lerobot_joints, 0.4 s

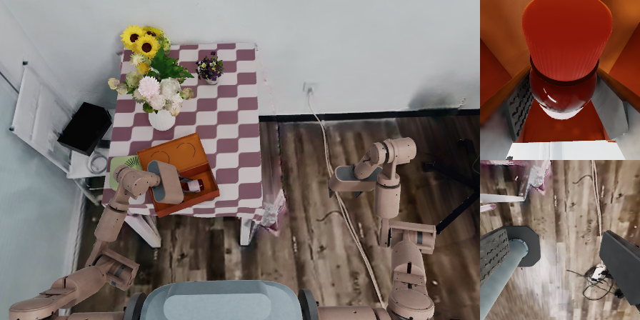R joints -53 66 90 -104 30 138 10, 427 -414 130, 2 -1 -100, -2 -100 1, 82. L joints -111 -96 116 -96 -27 91 -141, 498 134 32, 18 -53 -83, 96 29 2, 45. Camera 6 -26 1285, 43 -2 -90, -2 -100 1
{"right_j1.pos": -53.3, "right_j2.pos": 65.7, "right_j3.pos": 89.7, "right_j4.pos": -104.1, "right_j5.pos": 29.9, "right_j6.pos": 137.9, "right_j7.pos": 9.8, "right_grip.pos": 100, "left_j1.pos": -111.1, "left_j2.pos": -96.5, "left_j3.pos": 116.0, "left_j4.pos": -95.7, "left_j5.pos": -26.7, "left_j6.pos": 91.0, "left_j7.pos": -140.9, "left_grip.pos": 55}

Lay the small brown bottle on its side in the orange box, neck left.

{"right_j1.pos": -53.3, "right_j2.pos": 65.7, "right_j3.pos": 89.7, "right_j4.pos": -104.1, "right_j5.pos": 29.9, "right_j6.pos": 137.9, "right_j7.pos": 9.8, "right_grip.pos": 100, "left_j1.pos": -111.2, "left_j2.pos": -96.4, "left_j3.pos": 115.8, "left_j4.pos": -95.3, "left_j5.pos": -26.9, "left_j6.pos": 91.3, "left_j7.pos": -140.9, "left_grip.pos": 78}
